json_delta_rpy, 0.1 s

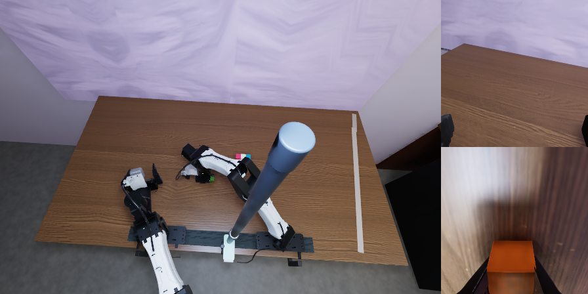R 271 95 19, -1 -1 -100, 100 1 -1, 25. L 223 336 206, 95 29 -11, 29 -95 7, 96. Camera -100 18 1009, 49 1 -87, 5 -100 2

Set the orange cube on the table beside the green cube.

{"right": {"position": {"x": -0.1, "y": 0.6, "z": 0.2}, "rotation": {"roll": 0.1, "pitch": 0.2, "yaw": -0.4}, "grip": 0.00}}
